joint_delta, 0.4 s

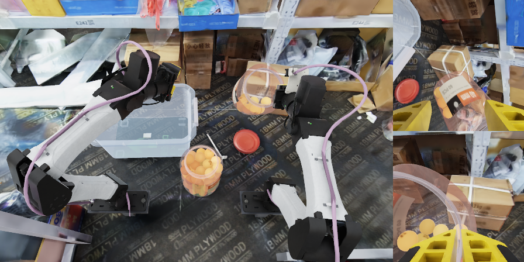R joints -6 48 45 -22 -5 -3, 306 -287 430, 91 -1 -41, -1 -100 1, 3. L joints -34 69 67 -31 -3 -88, 314 67 458, 73 -42 -53, 43 -33 84, 47. Camera -197 -12 1011, 50 1 -86, 1 -100 0

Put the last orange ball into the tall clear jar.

R314551549391316359497 L500500500500500500501
